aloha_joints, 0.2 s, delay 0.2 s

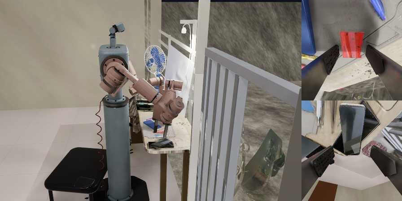R joints -40 70 32 -107 63 121 38, 271 -256 92, -14 -10 -98, 58 -81 0, 78. L joints -113 -100 158 -96 -14 103 151, 379 72 20, 13 -12 -98, 70 71 0, 57. Camera 1 -1767 875, 13 93 -34, 99 -14 0
[-1.971, -1.737, 2.760, -1.671, -0.237, 1.796, 2.641, 0.70, -0.693, 1.228, 0.558, -1.872, 1.102, 2.117, 0.657, 0.95]

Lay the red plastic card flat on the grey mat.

[-2.021, -1.770, 2.740, -1.739, -0.283, 1.918, 2.613, 1.00, -0.693, 1.228, 0.558, -1.872, 1.102, 2.117, 0.657, 0.96]
